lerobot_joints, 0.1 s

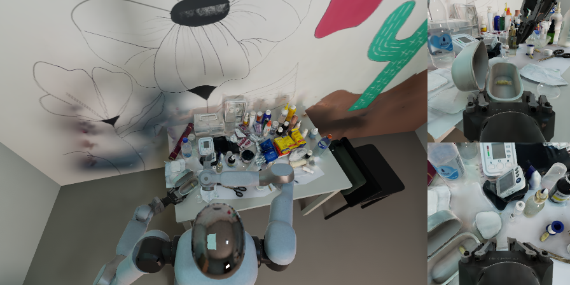R joints 7 75 -71 99 137 0 77, 466 48 87, 41 2 -91, 1 -100 -2, 20. L joints 94 -51 -28 -96 -22 -4 36, 406 183 24, 62 -69 -37, -74 -67 0, 61. Camera -101 19 1410, 53 -1 -85, 0 -100 1
{"right_j1.pos": 6.6, "right_j2.pos": 75.2, "right_j3.pos": -70.6, "right_j4.pos": 98.9, "right_j5.pos": 136.6, "right_j6.pos": 0.0, "right_j7.pos": 76.7, "right_grip.pos": 20, "left_j1.pos": 93.6, "left_j2.pos": -51.3, "left_j3.pos": -27.7, "left_j4.pos": -95.7, "left_j5.pos": -21.8, "left_j6.pos": -4.3, "left_j7.pos": 36.2, "left_grip.pos": 59}

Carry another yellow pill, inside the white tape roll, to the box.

{"right_j1.pos": 6.8, "right_j2.pos": 75.2, "right_j3.pos": -70.2, "right_j4.pos": 97.9, "right_j5.pos": 139.6, "right_j6.pos": 7.4, "right_j7.pos": 79.9, "right_grip.pos": 21, "left_j1.pos": 93.6, "left_j2.pos": -51.3, "left_j3.pos": -27.7, "left_j4.pos": -95.7, "left_j5.pos": -21.8, "left_j6.pos": -4.3, "left_j7.pos": 36.2, "left_grip.pos": 44}
